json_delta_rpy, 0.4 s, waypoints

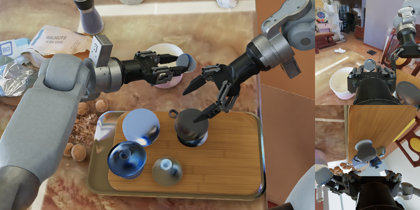R 411 109 146, -9 89 -45, -95 5 31, 98. L 548 81 134, 20 -89 -42, -96 -26 9, 41. Camera -42 226 853, 56 -6 -82, -27 -96 -11

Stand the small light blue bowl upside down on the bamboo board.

{"right": {"position": {"x": 8.2, "y": 31.0, "z": 31.9}, "rotation": {"roll": 5.4, "pitch": 26.6, "yaw": -14.0}, "grip": 0.96}, "left": {"position": {"x": -63.7, "y": 87.7, "z": 37.9}, "rotation": {"roll": -29.5, "pitch": 4.2, "yaw": 12.9}, "grip": 0.00}}
